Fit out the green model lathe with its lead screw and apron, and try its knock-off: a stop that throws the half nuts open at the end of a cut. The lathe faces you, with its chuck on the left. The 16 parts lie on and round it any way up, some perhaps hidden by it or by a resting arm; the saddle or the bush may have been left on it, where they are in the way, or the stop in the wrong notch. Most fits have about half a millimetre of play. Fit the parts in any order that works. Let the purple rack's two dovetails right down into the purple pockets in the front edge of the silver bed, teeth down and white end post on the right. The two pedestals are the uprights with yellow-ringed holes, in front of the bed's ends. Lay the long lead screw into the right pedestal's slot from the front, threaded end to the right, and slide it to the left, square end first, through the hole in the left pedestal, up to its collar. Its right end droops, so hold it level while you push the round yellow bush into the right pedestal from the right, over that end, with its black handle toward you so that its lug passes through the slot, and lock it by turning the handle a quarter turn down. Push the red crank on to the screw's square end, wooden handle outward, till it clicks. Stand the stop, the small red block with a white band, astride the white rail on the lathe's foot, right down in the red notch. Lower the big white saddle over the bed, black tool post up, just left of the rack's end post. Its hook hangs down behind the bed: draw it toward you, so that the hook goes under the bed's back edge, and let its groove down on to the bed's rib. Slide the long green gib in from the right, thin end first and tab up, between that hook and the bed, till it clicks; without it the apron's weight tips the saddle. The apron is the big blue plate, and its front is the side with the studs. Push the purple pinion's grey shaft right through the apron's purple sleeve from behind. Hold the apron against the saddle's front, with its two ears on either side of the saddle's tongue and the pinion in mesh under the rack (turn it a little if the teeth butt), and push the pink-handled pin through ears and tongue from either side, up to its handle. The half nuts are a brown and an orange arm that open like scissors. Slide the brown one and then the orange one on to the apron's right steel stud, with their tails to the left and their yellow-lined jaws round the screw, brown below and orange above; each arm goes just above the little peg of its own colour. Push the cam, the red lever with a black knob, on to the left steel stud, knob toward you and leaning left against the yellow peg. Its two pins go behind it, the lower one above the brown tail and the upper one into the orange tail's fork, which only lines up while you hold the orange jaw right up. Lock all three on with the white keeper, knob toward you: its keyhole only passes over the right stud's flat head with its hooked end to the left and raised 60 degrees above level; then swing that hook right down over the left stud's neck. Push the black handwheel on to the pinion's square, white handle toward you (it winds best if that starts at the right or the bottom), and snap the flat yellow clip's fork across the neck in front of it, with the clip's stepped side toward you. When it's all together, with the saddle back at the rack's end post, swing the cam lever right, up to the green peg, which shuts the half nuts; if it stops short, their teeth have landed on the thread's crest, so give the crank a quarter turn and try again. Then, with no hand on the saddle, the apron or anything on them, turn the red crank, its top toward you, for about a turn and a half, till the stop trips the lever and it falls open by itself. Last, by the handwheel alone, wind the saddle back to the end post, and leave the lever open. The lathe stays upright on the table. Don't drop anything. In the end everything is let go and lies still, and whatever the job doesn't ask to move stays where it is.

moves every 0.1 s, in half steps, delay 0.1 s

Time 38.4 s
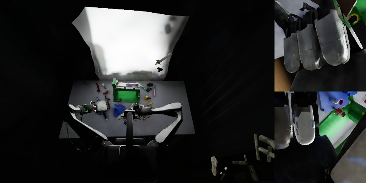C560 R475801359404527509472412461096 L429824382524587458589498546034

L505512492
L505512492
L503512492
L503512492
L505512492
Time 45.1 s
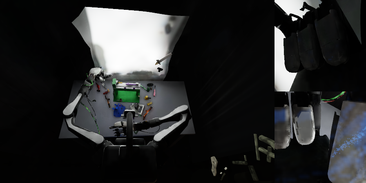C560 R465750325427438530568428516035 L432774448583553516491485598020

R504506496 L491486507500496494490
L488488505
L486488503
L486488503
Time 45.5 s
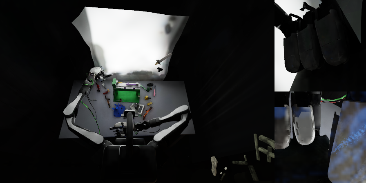C560 R465751324427439529567428518035 L432774448584552516489486598020

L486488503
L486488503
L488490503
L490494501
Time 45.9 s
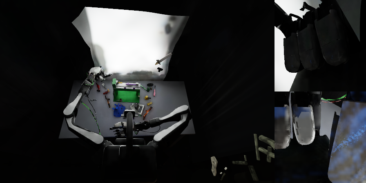C560 R466751324427439529567428518035 L431773448584551517489485598020

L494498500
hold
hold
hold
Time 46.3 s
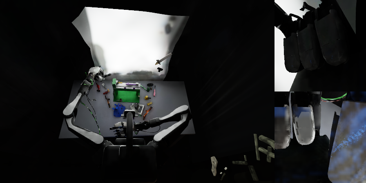C560 R466751324427439530567428518035 L431773448585550518489484598020

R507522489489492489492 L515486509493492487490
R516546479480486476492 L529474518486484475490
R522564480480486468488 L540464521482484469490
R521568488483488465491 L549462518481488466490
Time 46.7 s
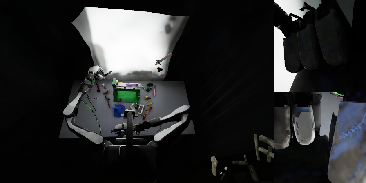C560 R468758321418452530556423531025 L434769451589541522479494597020

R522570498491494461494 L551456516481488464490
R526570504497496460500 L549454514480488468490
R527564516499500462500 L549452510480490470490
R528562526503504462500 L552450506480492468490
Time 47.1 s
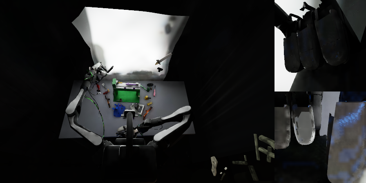C560 R473772322407478530532413537020 L443760453594523525471513595020

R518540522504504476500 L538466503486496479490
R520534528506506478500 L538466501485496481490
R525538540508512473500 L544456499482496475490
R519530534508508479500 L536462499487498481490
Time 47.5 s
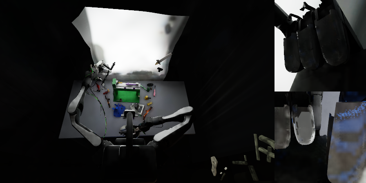C560 R477781328407495536517407533020 L450752453596510527472528592020

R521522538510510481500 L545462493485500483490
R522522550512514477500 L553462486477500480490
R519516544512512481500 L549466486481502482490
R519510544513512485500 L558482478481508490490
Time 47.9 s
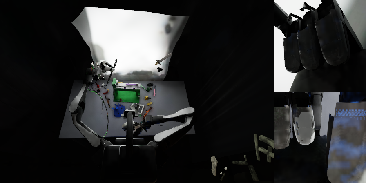C560 R481786337410506543506403526020 L459745451597501526476542588020

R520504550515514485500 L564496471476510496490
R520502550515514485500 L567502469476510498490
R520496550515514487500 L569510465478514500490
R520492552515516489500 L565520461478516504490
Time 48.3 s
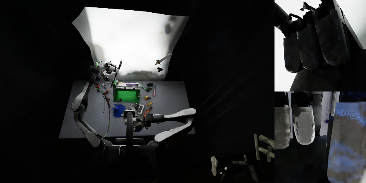C560 R485787347416510553498401515020 L470746445598502518484555582020

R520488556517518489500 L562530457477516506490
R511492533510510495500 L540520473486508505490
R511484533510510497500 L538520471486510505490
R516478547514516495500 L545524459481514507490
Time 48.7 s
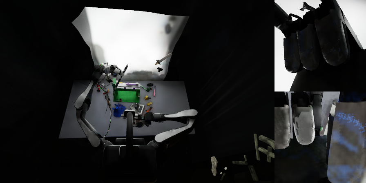C560 R489786356423509563494400507020 L478750439599507509488563577020

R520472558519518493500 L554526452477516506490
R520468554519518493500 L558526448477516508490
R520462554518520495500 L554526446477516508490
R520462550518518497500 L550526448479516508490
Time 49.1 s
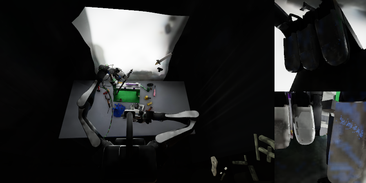C560 R493780368433504574490401496020 L488755429599512497493574567020

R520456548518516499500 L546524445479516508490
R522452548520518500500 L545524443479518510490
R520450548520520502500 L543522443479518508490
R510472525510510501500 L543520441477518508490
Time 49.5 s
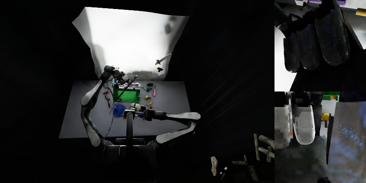C560 R498771379443493582488402484020 L496759418597516483497582558020

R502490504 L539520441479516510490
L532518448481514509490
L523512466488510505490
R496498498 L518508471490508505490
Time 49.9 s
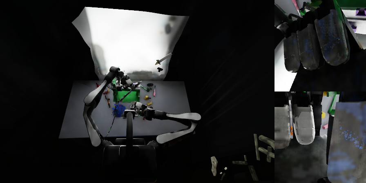C560 R498770380445492583488402482020 L502762409594517471499588548020

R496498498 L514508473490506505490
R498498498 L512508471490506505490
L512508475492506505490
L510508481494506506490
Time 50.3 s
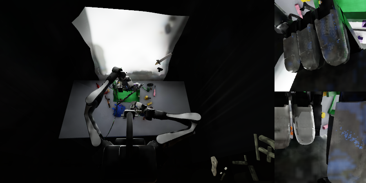C560 R498770380444492583488402482020 L503762404593517467498590543020

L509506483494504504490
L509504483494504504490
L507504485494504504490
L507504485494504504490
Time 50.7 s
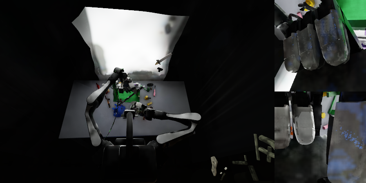C560 R498770379444492583488402482020 L505763401591518462499592540020

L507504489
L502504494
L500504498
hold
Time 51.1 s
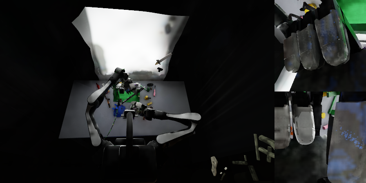C560 R498770379444492583488402482020 L505764400590518461498592538020

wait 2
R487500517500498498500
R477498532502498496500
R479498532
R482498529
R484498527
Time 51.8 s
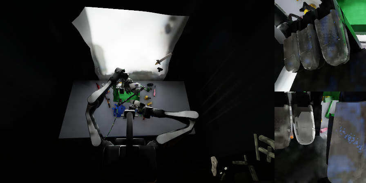C560 R494769384443492582487403481020 L505764400590518461498592538020

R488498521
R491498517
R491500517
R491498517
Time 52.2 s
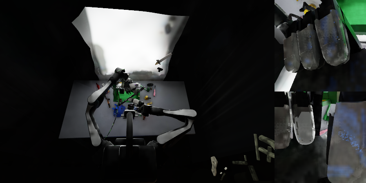C560 R492769387443492582487403481020 L505764400590518461498592538020

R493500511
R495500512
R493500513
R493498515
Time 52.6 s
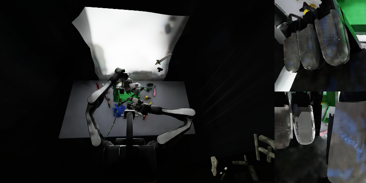C560 R491769389443492582487403481020 L505764400590518461498592538020

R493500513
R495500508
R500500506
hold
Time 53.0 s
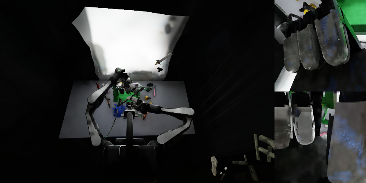C560 R490768390443492582487403481020 L505764400590518461498592538020

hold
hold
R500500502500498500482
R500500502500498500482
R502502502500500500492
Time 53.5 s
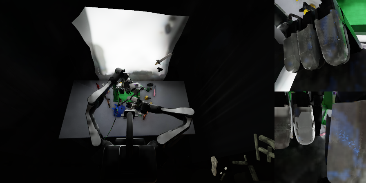C560 R489768391442492581487403481012 L505764400590518461498592538020

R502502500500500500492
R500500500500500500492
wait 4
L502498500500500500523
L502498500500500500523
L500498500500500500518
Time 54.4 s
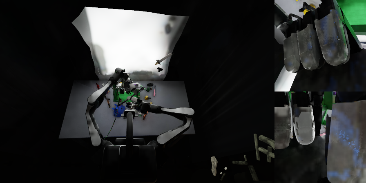C560 R489768391442492581487403481012 L506764400590518461498592538026

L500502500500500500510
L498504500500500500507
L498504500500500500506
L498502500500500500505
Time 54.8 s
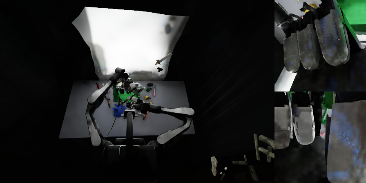C560 R490768391442492581487403481012 L506763400590518461498592538032

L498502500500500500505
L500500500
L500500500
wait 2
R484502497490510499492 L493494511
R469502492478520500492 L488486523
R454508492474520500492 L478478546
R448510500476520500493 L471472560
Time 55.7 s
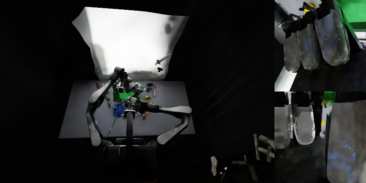C560 R486770389453503588486401496012 L503762403589518459499592538033

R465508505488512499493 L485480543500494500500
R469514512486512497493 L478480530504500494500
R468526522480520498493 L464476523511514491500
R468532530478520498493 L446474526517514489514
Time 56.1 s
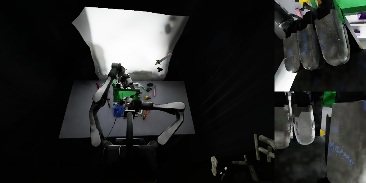C560 R481774391465516592485402511012 L497758410588517455504591542033

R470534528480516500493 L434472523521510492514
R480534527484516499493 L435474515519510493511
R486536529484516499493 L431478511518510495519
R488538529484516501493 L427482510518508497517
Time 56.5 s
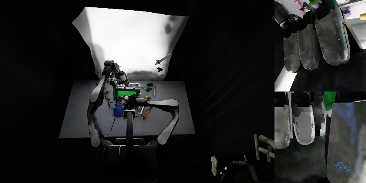C560 R476780396474527593487404524012 L485753413584519450512584552044

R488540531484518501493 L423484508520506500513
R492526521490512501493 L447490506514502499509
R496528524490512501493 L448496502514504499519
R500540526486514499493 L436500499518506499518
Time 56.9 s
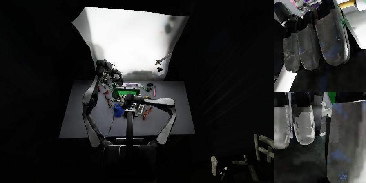C560 R475787400482536592491407535012 L473751414582524448515578561056

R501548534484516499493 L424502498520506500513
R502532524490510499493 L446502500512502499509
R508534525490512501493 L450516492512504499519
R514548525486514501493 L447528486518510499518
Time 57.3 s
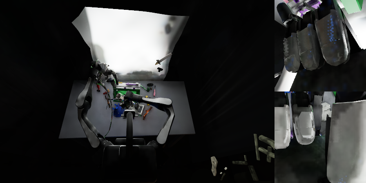C560 R475794405490544589494410544012 L462752414580530448518571568068

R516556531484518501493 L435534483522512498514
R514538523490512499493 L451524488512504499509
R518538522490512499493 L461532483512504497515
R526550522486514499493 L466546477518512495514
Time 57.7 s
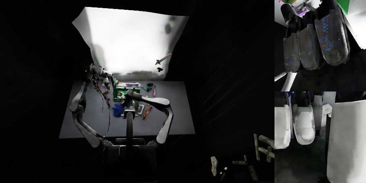C560 R478803409498552585498415552012 L453758411577535447524562575081

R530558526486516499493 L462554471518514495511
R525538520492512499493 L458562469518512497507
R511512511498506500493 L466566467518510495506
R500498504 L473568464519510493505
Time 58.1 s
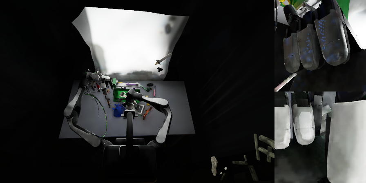C560 R483811412505557582501418557012 L447769406573540444534550580087

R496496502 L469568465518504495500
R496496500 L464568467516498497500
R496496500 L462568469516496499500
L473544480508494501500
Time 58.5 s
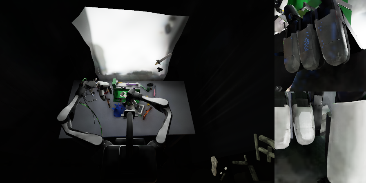C560 R483811412505557582501418557012 L442782400572544447539537584088

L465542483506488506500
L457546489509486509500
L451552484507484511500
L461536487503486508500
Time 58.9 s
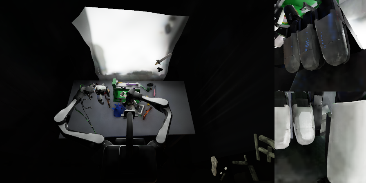C560 R483811412505557582501418557012 L435790398574550455531534589088

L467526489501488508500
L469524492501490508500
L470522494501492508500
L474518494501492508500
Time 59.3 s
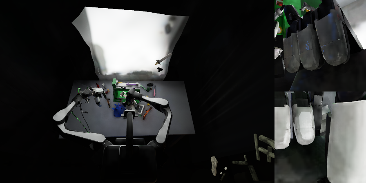C560 R483811412505557582501418557012 L429795396575554461523534591088

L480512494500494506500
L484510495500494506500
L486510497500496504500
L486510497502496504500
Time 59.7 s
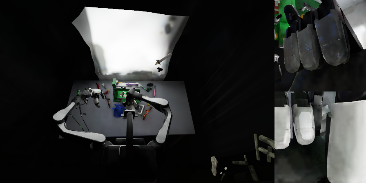C560 R483811412505557582501418557012 L426797396574557464518535592088

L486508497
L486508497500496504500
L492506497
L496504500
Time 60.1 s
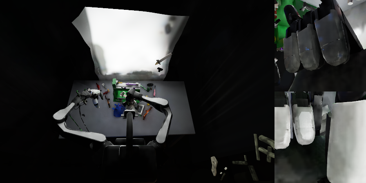C560 R483811412505557582501418557012 L424799395574558466515535593088

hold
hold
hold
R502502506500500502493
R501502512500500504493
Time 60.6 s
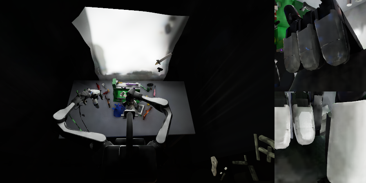C560 R482811412503558582501418558012 L424799395574558466515535593088

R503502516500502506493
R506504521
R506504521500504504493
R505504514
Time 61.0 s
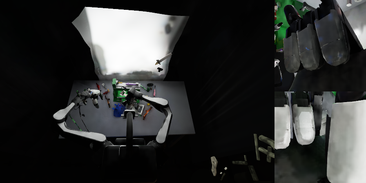C560 R482811415502558582505419558012 L423799395574558466515535593088

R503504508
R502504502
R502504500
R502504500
